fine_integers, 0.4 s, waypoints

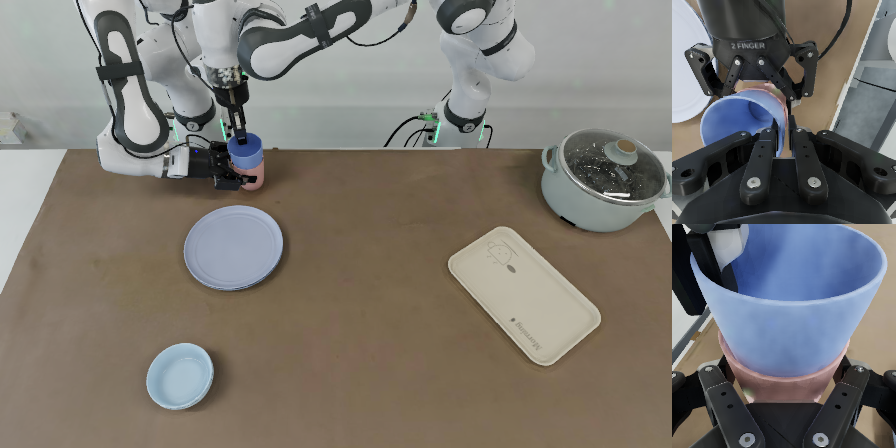R 280 -208 59, -22 89 -39, 97 23 0, 75. L 247 -227 131, 8 3 -100, -97 -23 -8, 13. Camera 1036 -37 902, -57 4 -82, 3 100 3
28044,-20771,5902,-12866,-16294,-8480,7492,24675,-22696,13120,-24080,19076,-634,1253

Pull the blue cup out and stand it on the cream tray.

28097,-20836,5823,-12903,-16312,-8478,3459,24605,-22301,13236,-24094,19069,-740,15
